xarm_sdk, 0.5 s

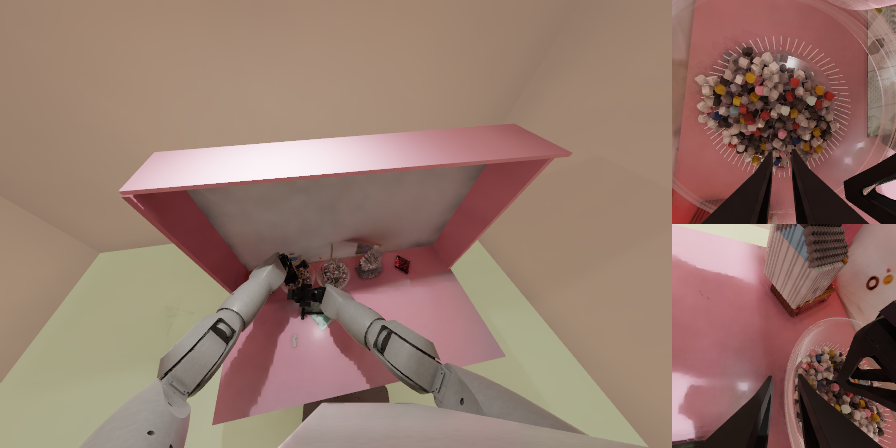R 509 270 65, 21 78 -58, 95 -1 32, 23. L 586 285 62, 4 -10 -99, -87 -50 1, 17. Base. Camera 159 59 1003, 66 0 -75, 0 -100 0
right.set_servo_cartesian([508.6, 270.1, 64.6, 151.0, -48.2, 111.6])
right.set_gripper_position(220)
left.set_servo_cartesian([585.7, 284.8, 62.2, 179.2, -6.0, -59.9])
left.set_gripper_position(163)
base.move(0.0, 0.0, 0.0)

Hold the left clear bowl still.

right.set_servo_cartesian([509.9, 268.4, 64.3, 151.0, -48.0, 111.4])
right.set_gripper_position(45)
left.set_servo_cartesian([588.4, 285.2, 63.7, 179.4, -6.0, -59.9])
left.set_gripper_position(165)
base.move(-0.2, 0.1, 0.0)
